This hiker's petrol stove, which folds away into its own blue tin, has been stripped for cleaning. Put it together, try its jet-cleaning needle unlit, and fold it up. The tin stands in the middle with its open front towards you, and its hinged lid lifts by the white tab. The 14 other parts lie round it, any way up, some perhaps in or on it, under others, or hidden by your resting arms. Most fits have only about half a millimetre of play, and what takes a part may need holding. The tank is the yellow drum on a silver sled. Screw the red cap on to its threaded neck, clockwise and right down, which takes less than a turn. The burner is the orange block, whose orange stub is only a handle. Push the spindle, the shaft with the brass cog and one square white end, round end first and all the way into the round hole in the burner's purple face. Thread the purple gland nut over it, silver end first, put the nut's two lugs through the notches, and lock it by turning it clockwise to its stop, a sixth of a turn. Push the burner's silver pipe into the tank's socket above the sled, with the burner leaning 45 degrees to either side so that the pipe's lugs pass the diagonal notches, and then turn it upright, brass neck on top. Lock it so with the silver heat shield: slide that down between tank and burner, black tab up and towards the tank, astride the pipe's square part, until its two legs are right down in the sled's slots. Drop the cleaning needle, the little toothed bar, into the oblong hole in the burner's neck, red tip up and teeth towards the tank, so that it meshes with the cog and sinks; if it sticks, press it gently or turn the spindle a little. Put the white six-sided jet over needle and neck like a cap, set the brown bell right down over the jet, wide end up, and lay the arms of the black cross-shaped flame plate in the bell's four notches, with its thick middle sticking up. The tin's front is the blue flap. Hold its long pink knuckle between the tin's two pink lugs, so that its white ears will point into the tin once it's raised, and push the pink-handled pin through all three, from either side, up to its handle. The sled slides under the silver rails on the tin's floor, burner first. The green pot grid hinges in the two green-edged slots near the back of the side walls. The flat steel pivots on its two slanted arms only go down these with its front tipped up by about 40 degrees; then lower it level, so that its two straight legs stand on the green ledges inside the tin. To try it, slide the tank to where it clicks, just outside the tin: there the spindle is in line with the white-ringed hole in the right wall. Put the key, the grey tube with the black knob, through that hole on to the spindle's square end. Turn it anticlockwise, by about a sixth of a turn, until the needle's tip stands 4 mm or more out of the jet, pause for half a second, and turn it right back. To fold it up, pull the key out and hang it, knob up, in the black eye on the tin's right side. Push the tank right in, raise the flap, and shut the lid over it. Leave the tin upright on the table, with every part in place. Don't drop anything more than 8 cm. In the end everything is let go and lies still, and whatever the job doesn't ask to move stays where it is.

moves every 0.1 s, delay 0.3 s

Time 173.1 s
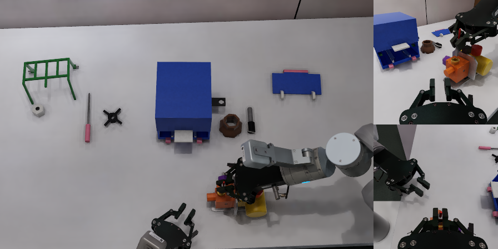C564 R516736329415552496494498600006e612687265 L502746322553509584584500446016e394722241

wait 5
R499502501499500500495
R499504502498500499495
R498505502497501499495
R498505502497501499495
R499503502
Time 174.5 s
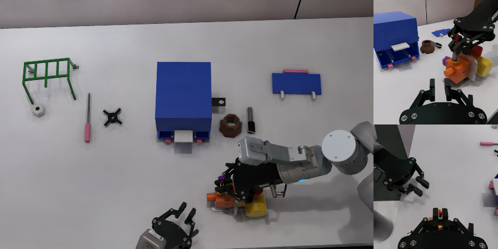C564 R516738330415553495495502600006e611688266 L502746323553509584585499447016e394722241

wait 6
R500503499
R500506499
R500506499
R500507500
R500508500
R500507499
R501506499
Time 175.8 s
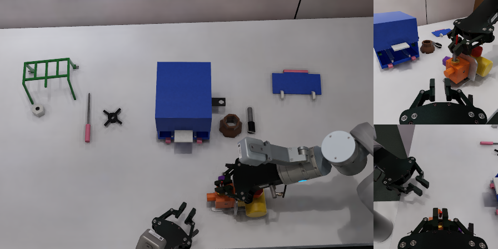C564 R515739330415553495495502600006e610689266 L502746323553509584585499447016e394722241

R501508499
R500507499
R500504499
hold
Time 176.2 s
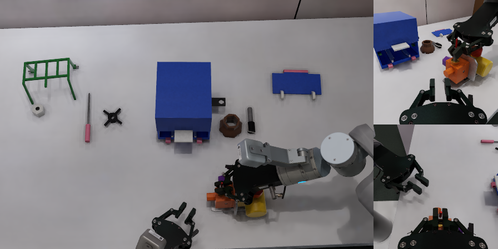C564 R516741330415553495495502600006e610689266 L502746323553509584585499447016e394722241

Re499496503
Re499496503
hold
hold
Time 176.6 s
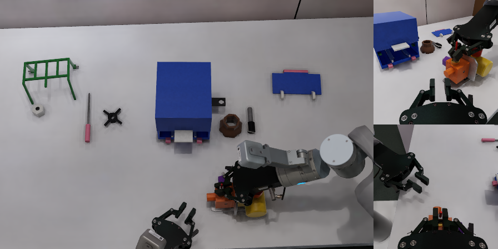C564 R515742330415553495495502600006e610689266 L502746323553509584585499447016e394722241

hold
hold
R500501500499500499514
R500500501499500499512
